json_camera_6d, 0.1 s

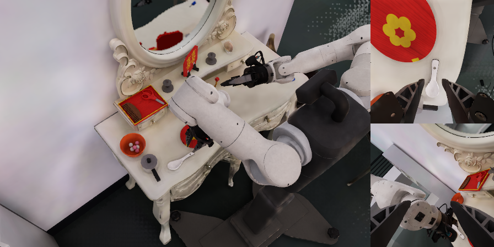R 167 -150 1203, -93 25 -26, -28 -3 96, 74. L 23 99 1297, -31 71 63, 66 64 -40, 33. Camera 1357, 0 -52 -85
{"right": {"position": [0.167, -0.150, 1.203], "rotation": [-0.230, -0.968, -0.102, -0.277, -0.035, 0.960], "gripper": 0.074}, "left": {"position": [0.023, 0.099, 1.297], "rotation": [0.683, -0.292, 0.670, 0.661, 0.637, -0.397], "gripper": 0.033}}

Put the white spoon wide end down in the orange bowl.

{"right": {"position": [0.167, -0.150, 1.203], "rotation": [-0.231, -0.968, -0.102, -0.277, -0.035, 0.960], "gripper": 0.075}, "left": {"position": [0.022, 0.101, 1.299], "rotation": [0.683, -0.290, 0.670, 0.659, 0.640, -0.395], "gripper": 0.034}}
